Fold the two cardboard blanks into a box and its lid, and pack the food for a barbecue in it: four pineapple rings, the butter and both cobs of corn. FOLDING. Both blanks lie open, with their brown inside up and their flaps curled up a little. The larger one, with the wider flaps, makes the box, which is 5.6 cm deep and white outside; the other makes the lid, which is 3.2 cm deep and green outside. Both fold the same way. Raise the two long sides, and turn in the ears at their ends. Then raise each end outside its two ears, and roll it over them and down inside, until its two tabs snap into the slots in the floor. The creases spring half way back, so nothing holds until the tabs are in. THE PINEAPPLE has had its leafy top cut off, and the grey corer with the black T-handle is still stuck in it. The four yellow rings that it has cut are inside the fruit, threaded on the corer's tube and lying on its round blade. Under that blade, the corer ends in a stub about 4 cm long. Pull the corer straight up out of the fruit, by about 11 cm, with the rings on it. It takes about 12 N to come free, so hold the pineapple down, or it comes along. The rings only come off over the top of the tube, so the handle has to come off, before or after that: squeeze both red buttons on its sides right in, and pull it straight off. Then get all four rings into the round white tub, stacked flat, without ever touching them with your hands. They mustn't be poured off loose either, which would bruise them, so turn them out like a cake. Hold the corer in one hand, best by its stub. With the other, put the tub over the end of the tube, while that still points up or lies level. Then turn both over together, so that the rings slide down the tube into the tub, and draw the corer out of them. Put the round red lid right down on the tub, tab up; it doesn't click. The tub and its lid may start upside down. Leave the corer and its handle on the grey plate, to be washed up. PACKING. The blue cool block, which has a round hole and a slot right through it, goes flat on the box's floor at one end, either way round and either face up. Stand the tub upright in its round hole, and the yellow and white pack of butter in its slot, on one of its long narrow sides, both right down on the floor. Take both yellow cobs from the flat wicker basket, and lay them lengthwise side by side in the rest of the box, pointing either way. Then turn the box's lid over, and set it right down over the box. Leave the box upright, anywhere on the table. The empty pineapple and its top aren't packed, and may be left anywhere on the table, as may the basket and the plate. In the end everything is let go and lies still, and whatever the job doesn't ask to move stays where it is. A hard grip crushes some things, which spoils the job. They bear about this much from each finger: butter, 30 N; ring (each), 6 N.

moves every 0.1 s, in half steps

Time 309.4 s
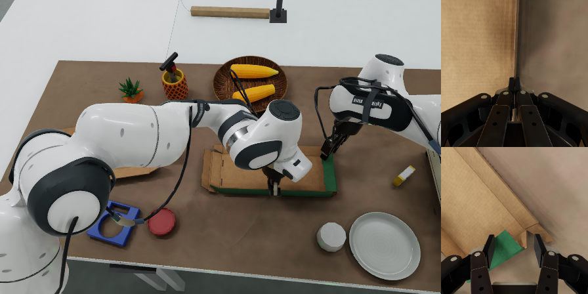C558 R571728377474594480572533561054e599607285 L525728348498600491497491400003e429612305

R501510486494558501493 L496524498
R496508484496558502494 L496524498
R492506485496560502487 L496524498
R493508487498560502493 L496524498
R488508485496560502487 L496524498
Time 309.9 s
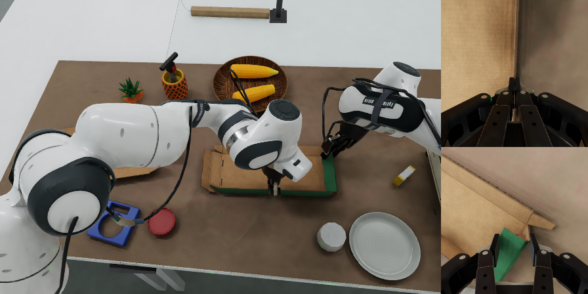C558 R571728376465593487586538536041e600605281 L525728348498600491497491400003e429612305

R489510487496560502493 L496524498
R486508485496560502486 L498524498
R482510484496558502491 L498524498
R482518486498544484493 L498524498
R482526486499528466500 L498524498
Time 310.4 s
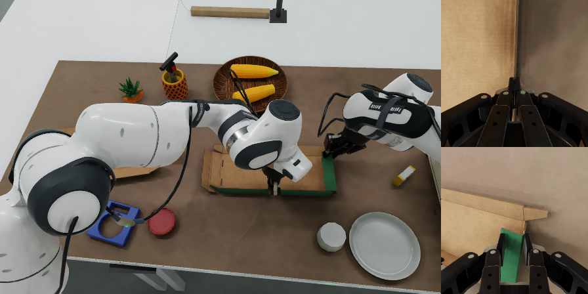C558 R571727376462592500592538503027e599601275 L525728348498600491497491400003e429612305

R483532488497514452492 L498524498
R483538490497508446492 L498524498
R483542492496506444492 L498524498
R485548493496502442490 L498524498
R487550493496500458490 L498524498
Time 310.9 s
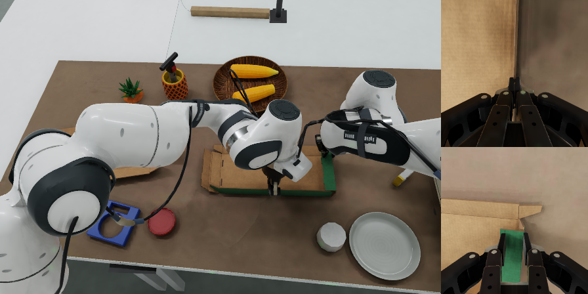C558 R570725376492600503600508498025e595600273 L525728348498600491497491400003e429612305

R487552493495500474490 L498524496
R487554493492500485490 L498524496
R487554493493500489490 L498524496
R487554493493500491490 L498524496
R487554493493500491490 L498524496
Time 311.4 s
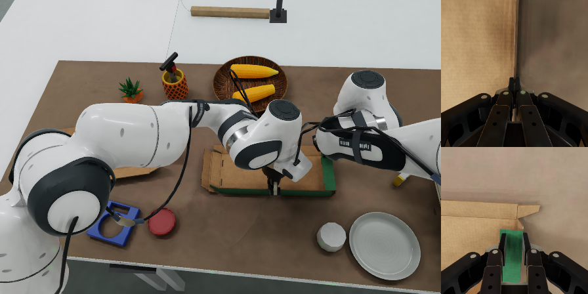C558 R570725376496600504600504498023e594600272 L525728348498600491497491400003e429612305

R487554493493500491490 L498524496
R487554493493498491490 L498524496
R487554493493498491490 L498524496
R487554493493498491490 L498524496
R494526497495500494514 L498524496
R498496500500500500508 L498524496
R498454500500496500509 L498524496
R498414500500492500500 L498524496
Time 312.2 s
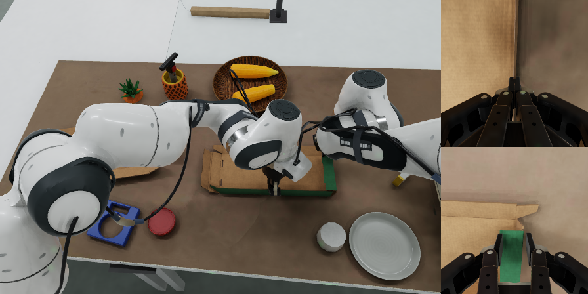C558 R571724377496600504600504498032e595600272 L525728348498600491497491400003e429612305

R500416502500478504505 L498524496
R504436500499464506506 L498524496
R508466499497454508506 L498524496
R512490499495450507500 L498524496
R510502501495448507507 L498524496
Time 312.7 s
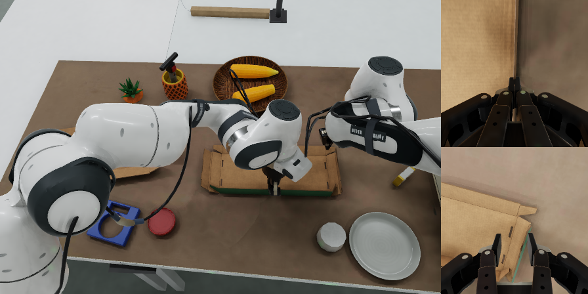C558 R572715378491599505597508522037e596598268 L525728348498600491497491400003e429612305

R507504505495446509507 L498524496
R503504508495446509507 L498524496
R501506512495446509500 L498524496
R499506514497446508507 L498524496
R499506514497446510506 L498524496
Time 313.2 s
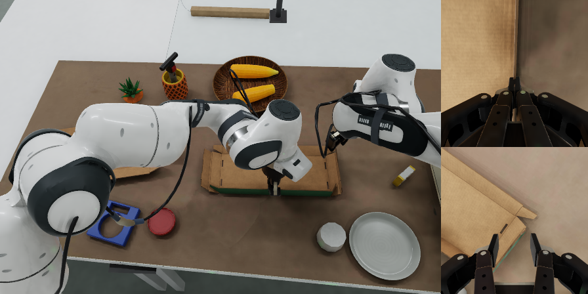C558 R575716378485599501584512554047e598599270 L525728348498600491497491400003e429612305

R499506514495446511506 L498524496
R501504514495444511500 L498524496
R502504516495444509507 L498524496
R500504516495446511507 L498524496
R500504516495446511507 L498524496
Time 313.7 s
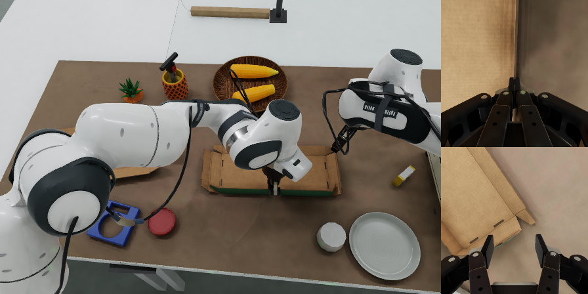C558 R577717380480598495560516579057e599601274 L525728348498600491497491400003e429612305

R500504516495446511500 L498524496
R500504516497446510506 L498524496
R500504516497444510506 L498524496
R500504516495444511506 L498524496
R500504518495446511500 L498524496
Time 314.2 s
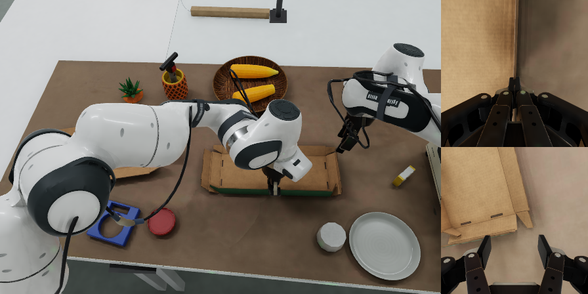C558 R579719381478597489531518593064e600603279 L525728348498600491497491400003e429612305

R500504518495446513507 L498524496
R502506518495446513507 L498524496
R504506518495446511507 L498524496
R504504518497446510500 L498524496
R506504519497444510507 L498524496
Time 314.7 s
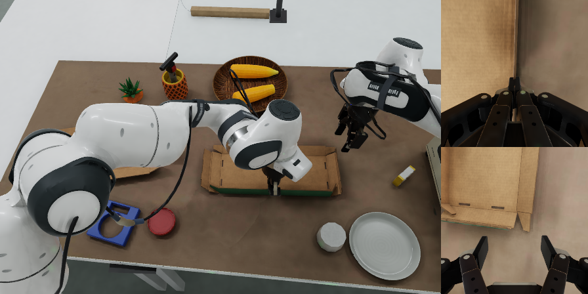C558 R580720383476595480494519598071e602608285 L525728348498600491497491400003e429612305

R508504517497444508507 L498524496
R512504517497444508507 L498524496
R514506517497444506500 L498524496
R516506516497444506506 L498524496
R516506518496444504506 L498524496
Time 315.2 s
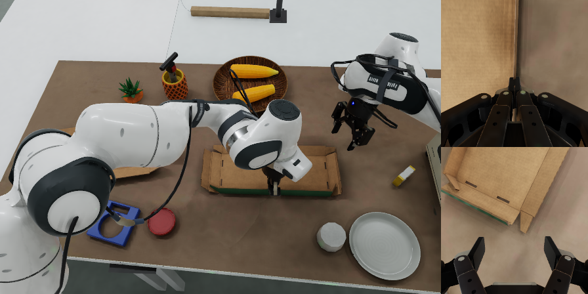C558 R581721384477594473460516590080e603612291 L525728348498600491497491400003e429612305

R516506518496444504506 L498524496
R516506518496444504500 L498524496
R514502515496460502500 L498524496
R511500513496476500500 L498524496
R511498509496488498500 L498524496
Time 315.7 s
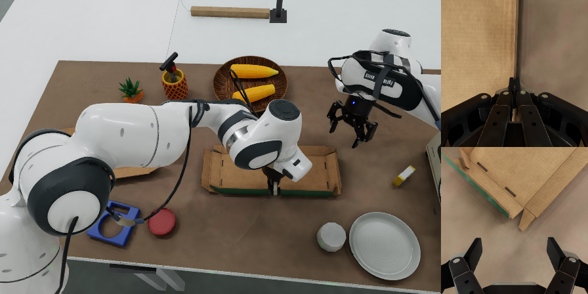C558 R582722386481593469438513577084e604616295 L525728348498600491497491400003e429612305

R509496505496492496500 L498524496
R508496503496494496500 L498524496
R508496503496496496500 L498524496
R506498503 L498524496
R504500504 L498524496
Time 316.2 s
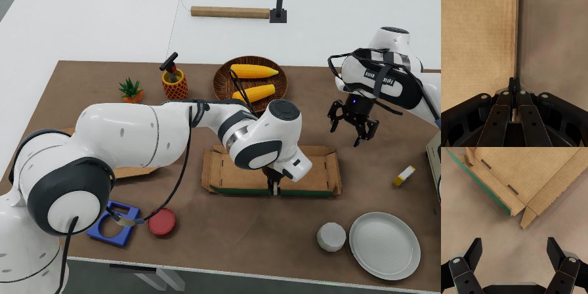C558 R583722387483593467436515575084e604617296 L525728348498600491497491400003e429612305

L498524496
L498524496
L498524496
L498524496
L498524496
L498524496
R499516494501502506500 L498524496
R499532488503504512500 L498524496
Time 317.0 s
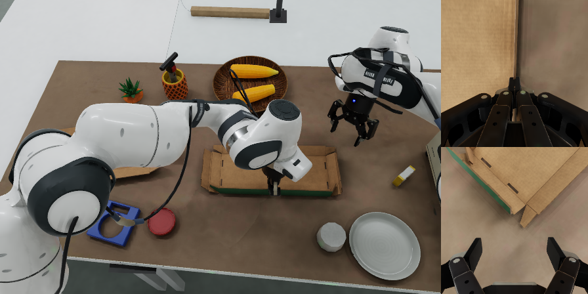C558 R584723387483593466436515575084e605618297 L525728348498600491497491400003e429612305

R496546484506504518500 L498524496
R494552482508504521500 L498524496
R492548485508502521500 L498524496
R493532487508502517500 L498524496
R491524491508502515500 L498524496
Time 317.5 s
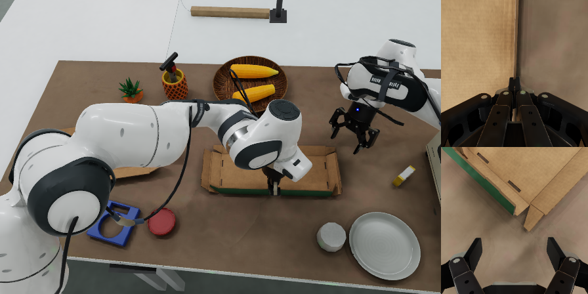C558 R584730385475591467436510576084e608618297 L525728348498600491497491400003e429612305

R489520491510500515500 L498524496
R489522491510500515500 L498524496
R491524491509500513500 L498524496
R491524489509502513500 L498524496
R491522491507502513500 L498524496
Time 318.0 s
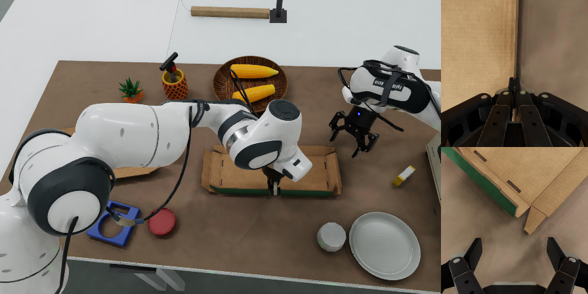C558 R584733384470590469436506577084e609618297 L525728348498600491497491400003e429612305

R493518493507502511500 L498524496
R493512495507500509500 L498524496
R494508497507500507500 L498524496
R492506497507500507500 L498524496
R492506497507500507500 L498524496
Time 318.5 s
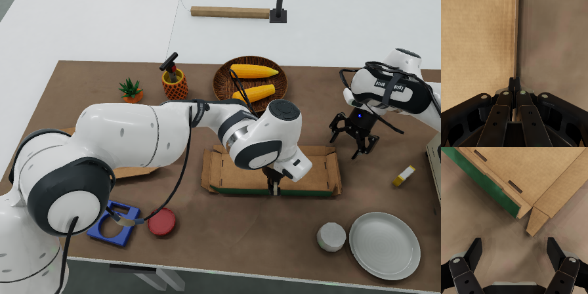C558 R584734383469590469436504577084e610618297 L525728348498600491497491400003e429612305

R492506497507500507500 L498524496
R496506496507500505500 L498524496
R499502494 L498524496
R501496494 L498524496
R501492494 L498524496
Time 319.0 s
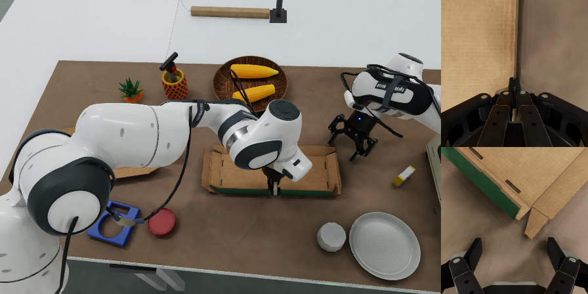C558 R583736383466590472436500577084e610618297 L525728348498600491497491400003e429612305

R500490496 L498524496
R500492498 L498524496
L498524496
L498524496
R500504502 L498524496
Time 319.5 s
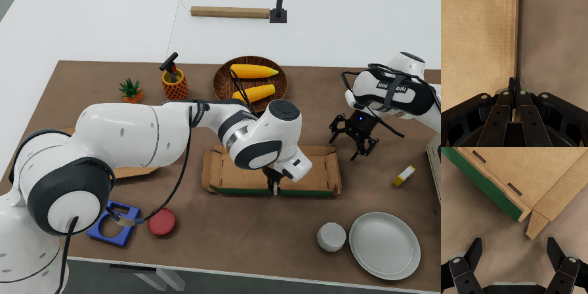C558 R583734383466590472436500577084e610616295 L525728348498600491497491400003e429612305

R500504502 L498524496
R500504504 L498524496
R500504504 L498524496
R500504504 L498524496
R500504504 L498524496
R500504504 L498524496
R500504504 L498524496
R500504504 L498524496
R500504504 L498524496
R500502504 L498524496
R486500503500498500500 L498524496
R472498503500494500500 L498524496
R458498504500490500500 L498524496
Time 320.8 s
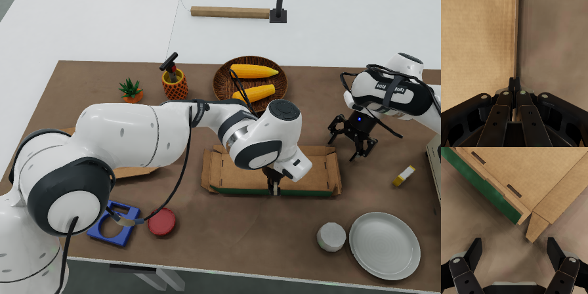C558 R581735382466590472435500576084e609617296 L525728348498600491497491400003e429612305

R450496503500486498500 L498524496
R459494494500482498489 L498524496
R470492483500476498489 L498524496
R487488471502476500489 L498524496
R498484460504478504500 L498524496
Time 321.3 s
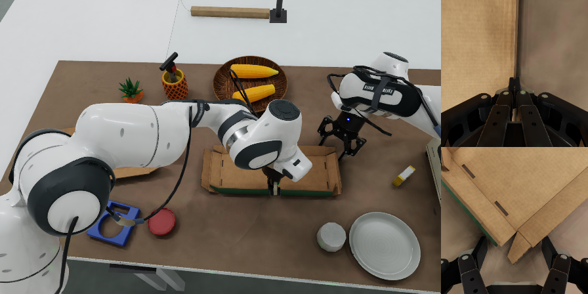C558 R574734382467590471429497570072e607617296 L525728348498600491497491400003e429612305

R501482452502496504494 L498524496
R499478446502516504494 L498524496
R496476444500534502486 L498524496
R500478440496544500491 L498524496
R498478440491550495492 L498524496
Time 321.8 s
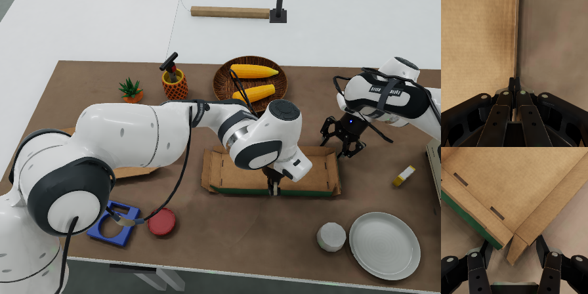C558 R573733381461590479440492579059e607613292 L525728348498600491497491400003e429612305

R498482440485554491500 L498524498
R494484442481556490500 L498524498
R490486445479556490500 L498524498
R491486449475550488500 L498524498
R489484449470546485500 L498524498
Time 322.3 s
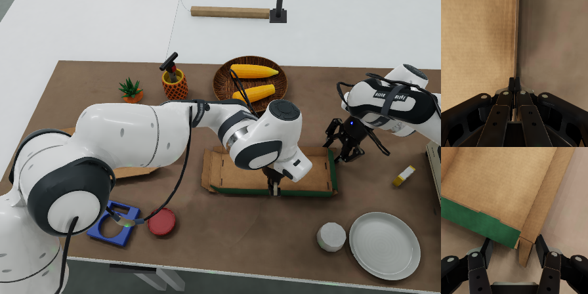C558 R573731379459590485466500594059e607609287 L525728348498600491497491400003e429612305

R485482453462532478500 L496524498
R483480453453518473500 L496524498
R483476455448512467500 L496524498
R480480460448512465500 L498524498
R474492466462520462500 L498524498
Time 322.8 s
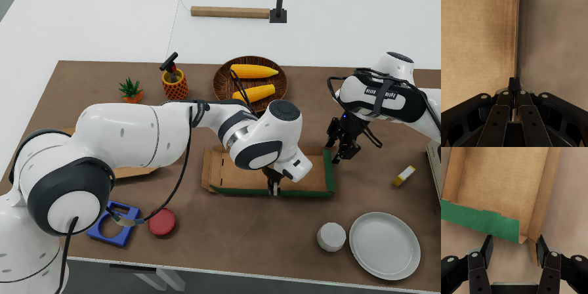C558 R573728376470591471485525596059e603610288 L525728348498600491497491400003e429612305

R471500471476528458500 L498524498
R469502471490530457500 L498524498
R467502471502532458500 L498524498
R465504471516532458500 L498524498
R461508472526532459500 L498524498
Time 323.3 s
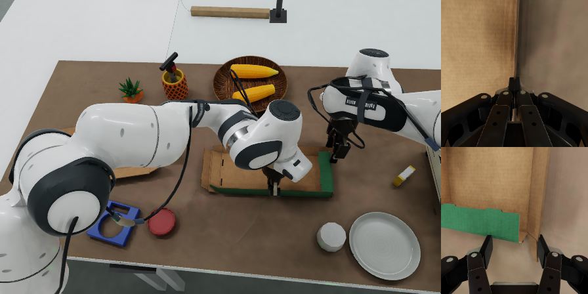C558 R573728376487595472502528596060e599610288 L525728348498600491497491400003e429612305

R462512480521532470512 L498524498
R463518488510530483512 L498524498
R470522483497538492512 L500524498
R497518488494546497500 L500524498
R515516492490554499500 L500524498
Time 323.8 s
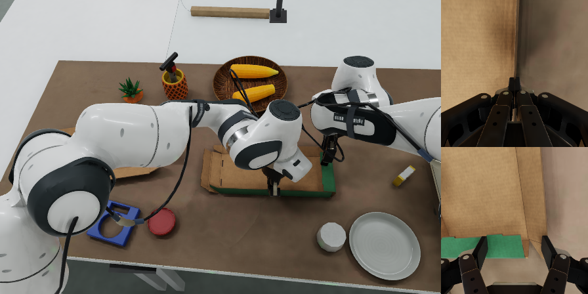C558 R568729376493598481526520594071e596607285 L524728348498600491497491400003e429612305

R521514494490556501500 L500524498
R521512492488558501493 L500524498
R519512488488558501493 L500524498
R515510484488558503493 L500524498
R513512485490558503500 L500524498
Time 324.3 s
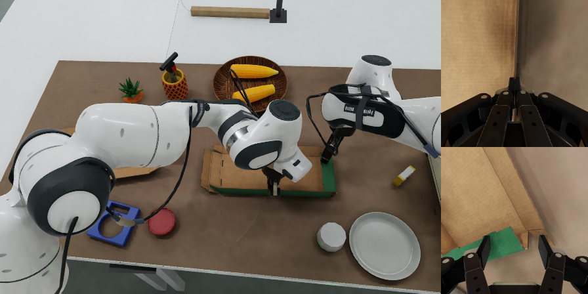C558 R571729376483596479555527579065e597607285 L524728348498600491497491400003e429612305

R510510481490558503490 L500524498
R510508477492558503490 L500524498
R508506477492558503490 L500524498
R510510477494560501500 L500524498
R508510475494560503493 L500524498
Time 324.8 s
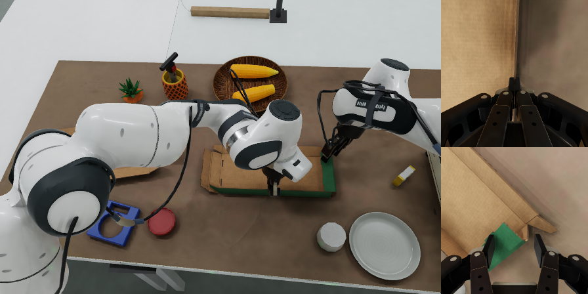C558 R572728375472594482577533554055e599605282 L524728348498600491497491400003e429612305

R504508476494560503494 L500524498
R500506476496560502487 L500524498
R498508478498560502493 L500524498
R494506479498560502486 L500524498
R494508481498560502493 L500524498
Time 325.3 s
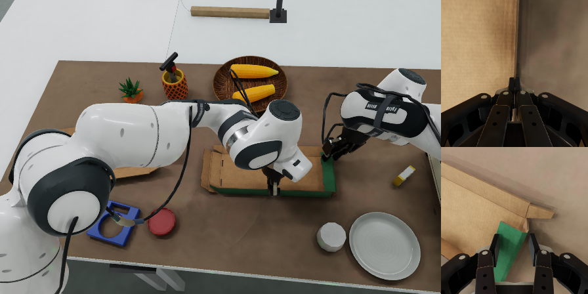C558 R571728374464593491589537526042e600603278 L524728348498600491497491400003e429612305

R492508479496558504486 L500524498
R492510481496558502492 L500524498
R492516481499546486492 L500524498
R494524481499532468500 L500524498
R492530483497518452492 L500524498
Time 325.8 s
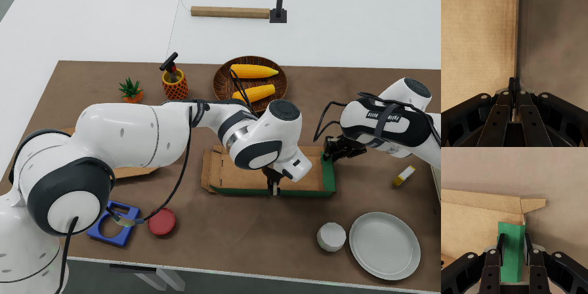C558 R570727373463593502593537498028e599600273 L524728348498600491497491400003e429612305

R492536485496510444492 L500524498
R493540487494506442492 L500524498
R497548488494502442493 L500524498
R499550488494500458495 L500524498
R497554488491502475500 L500524498
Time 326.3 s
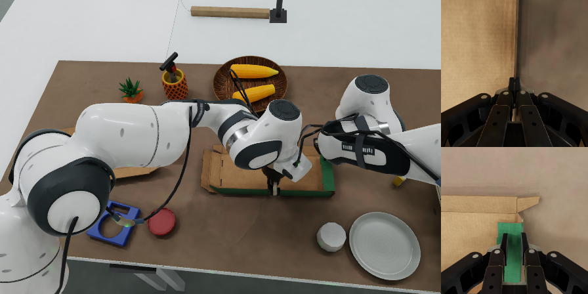C558 R570725373495600505600505495020e595599270 L524728348498600491497491400003e429612305

R499556486491502487500 L500524498
R499556488491502491500 L500524498
R499556486491502491500 L500524498
R499556486491502491500 L500524498
R499556486491502491500 L500524498
R499556486491502491500 L500524498
R499556488491502491500 L500524498
R499556486489502491500 L500524498
R499526494495502494511 L500518498
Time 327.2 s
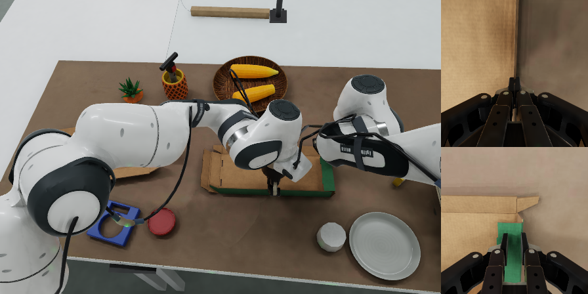C558 R570725373497600505600503495019e595599270 L524728348498600491497491400003e429612305

R500496500500500498511 L500512498498500498497
R500496500500500498511 L500512498
R500466500500496498507 L500506500
R502436500500492498506 L500500500500500500497
R502424498500490498506 L500498500
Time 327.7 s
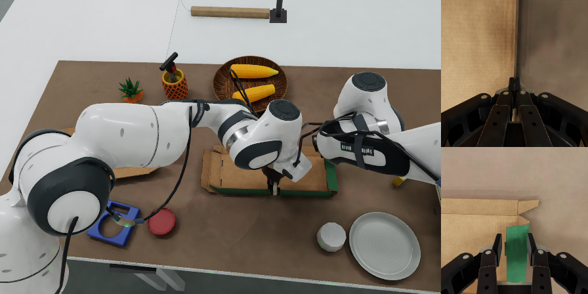C558 R570722375497600506600504496036e595599269 L524728348498600491497491400003e429612305

R509434491498476498500
R513454487496462496500
R519476486496454496500
R521488488493450495500
R523492490493448495508 L500498498506500499497
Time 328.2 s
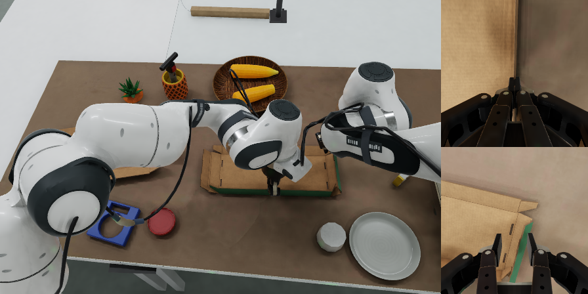C558 R571716375496600506599503517036e596598266 L524728348498600491497491400003e429612305

R523490492493446495508 L500498498512500497497
R522490496495446494507 L499498494516500496497
R522490496495446494500 L497498490518500496497
R522490496495444494500 L495498486520500496497
R522492496495444494500 L493498487520500496498
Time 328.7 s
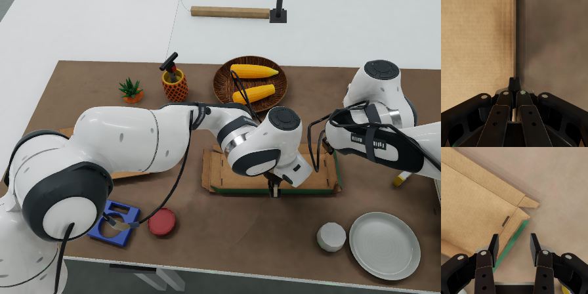C558 R574716376496600505586501552044e597598266 L525728349500600500497500400003e429610303

R522492498495444494508 L493498487516500498497
R520492498493446495508 L493498489510500499497
R520492498493446495508 L493502491506498499497
R518492500493446495500 L493506495
R518494500495444494500 L494510497
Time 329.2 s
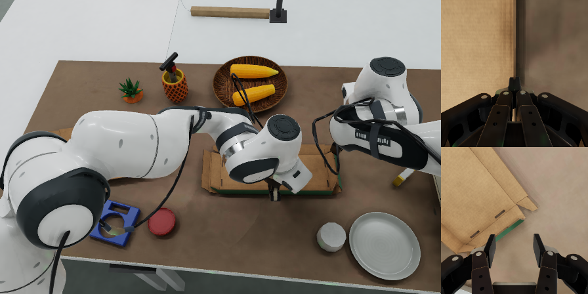C558 R577715376497600504566499575052e597598267 L525728348500600504497504400003e429608300

R518496500495444494500 L494514497
R520496500495444494508 L494516497
R520496502495446494508 L494520497
R520496502495446494508 L494524497
R520496502495444494500 L494528497
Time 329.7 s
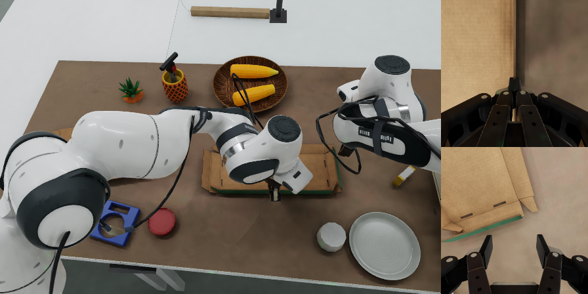C558 R580715377497600503537498593060e598598267 L525728348500600505497505400003e429608300

R518496502495444494500 L492528497
R518494502495444492500 L491528495
R514494503495460494500 L491528495
R512496501495476494500 L491528495
R510496499493488495500 L491528495
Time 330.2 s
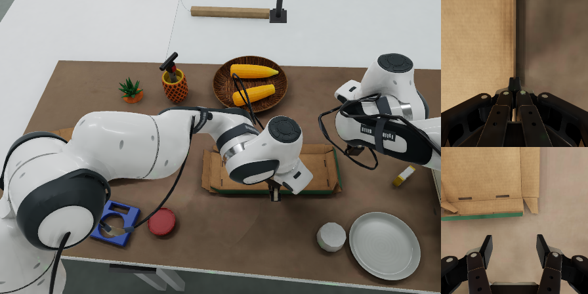C558 R582715378498600503509498600060e598598268 L525728348500600505497505400003e429608300

R508496497493494495500 L491528495
R508496497496496496500 L491528495
R508496497496496496500 L491528495
R508496499496496496500 L491528495
R506498499 L491528495
